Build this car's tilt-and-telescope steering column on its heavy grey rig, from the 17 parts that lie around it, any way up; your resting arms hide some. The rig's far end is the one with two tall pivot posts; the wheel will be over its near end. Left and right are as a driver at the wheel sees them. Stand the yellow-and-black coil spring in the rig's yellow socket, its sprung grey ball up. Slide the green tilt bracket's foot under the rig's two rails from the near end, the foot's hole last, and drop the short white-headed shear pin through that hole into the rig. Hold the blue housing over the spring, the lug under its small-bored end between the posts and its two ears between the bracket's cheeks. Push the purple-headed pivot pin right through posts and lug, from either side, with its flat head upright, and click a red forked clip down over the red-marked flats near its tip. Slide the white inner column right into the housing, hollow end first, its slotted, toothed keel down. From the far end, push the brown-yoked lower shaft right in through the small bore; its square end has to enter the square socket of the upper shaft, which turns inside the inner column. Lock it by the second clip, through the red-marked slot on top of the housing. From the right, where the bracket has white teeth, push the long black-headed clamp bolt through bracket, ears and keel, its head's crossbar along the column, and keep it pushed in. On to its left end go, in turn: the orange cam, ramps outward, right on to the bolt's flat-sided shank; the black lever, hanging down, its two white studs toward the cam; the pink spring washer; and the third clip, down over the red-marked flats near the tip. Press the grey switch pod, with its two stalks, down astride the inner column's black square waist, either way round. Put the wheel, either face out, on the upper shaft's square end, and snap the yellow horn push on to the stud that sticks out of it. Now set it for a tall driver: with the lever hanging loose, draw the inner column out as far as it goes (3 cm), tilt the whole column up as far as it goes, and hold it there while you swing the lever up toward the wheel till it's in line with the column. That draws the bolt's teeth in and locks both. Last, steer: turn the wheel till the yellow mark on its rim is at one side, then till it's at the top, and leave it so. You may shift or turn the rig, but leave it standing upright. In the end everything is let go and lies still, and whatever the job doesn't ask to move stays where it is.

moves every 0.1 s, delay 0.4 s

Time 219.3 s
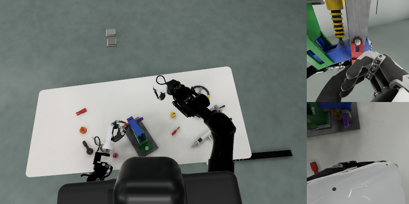C565 R500761372461589477459505591000e562692306 L457771336582470550447496585021e408754231

L500502501
L501502501
L501502501
L500501500
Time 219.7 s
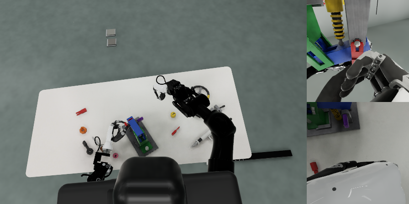C565 R500761372461589477459505591000e562692306 L457772336582470549447496585021e409754232

L500501500
L500502501
L500502501
L501502501
